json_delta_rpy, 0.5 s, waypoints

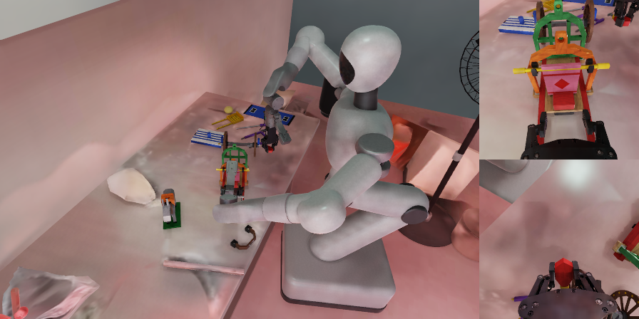R 327 -128 117, -2 5 -100, 83 56 1, 26. L 476 121 91, 6 -86 -51, -100 -7 0, 55. Camera 349 975 1016, 8 -74 -66, -99 -11 0

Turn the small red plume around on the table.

{"right": {"position": {"x": -22.3, "y": 19.5, "z": -52.4}, "rotation": {"roll": -0.2, "pitch": 0.4, "yaw": -14.9}, "grip": 0.00}, "left": {"position": {"x": -0.2, "y": 0.0, "z": -0.1}, "rotation": {"roll": 0.0, "pitch": 0.2, "yaw": 0.0}}}
